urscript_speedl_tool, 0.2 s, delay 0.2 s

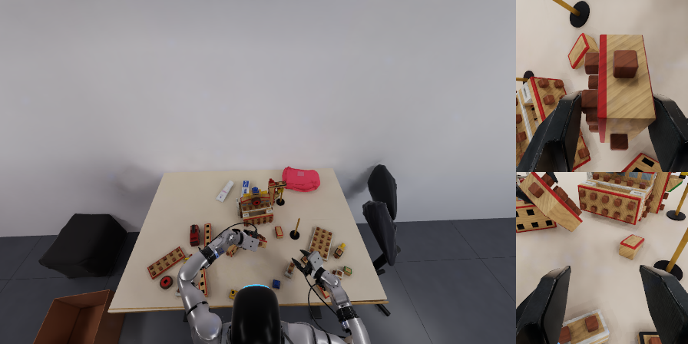R 178 874 349, -63 26 73, 76 0 66, 50. L -3 880 420, 68 69 26, -27 56 -78, 43. Camera 1004, 0 72 70, 100 -1 0

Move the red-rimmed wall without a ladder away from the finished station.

speedl(in_tool([0.000, 0.000, 0.000, 0.00, 0.00, 0.00]), a=5) # right
rq_move(95) # right
speedl(in_tool([0.022, 0.036, -0.006, -0.21, -0.11, 0.72]), a=5) # left
rq_move(255) # left
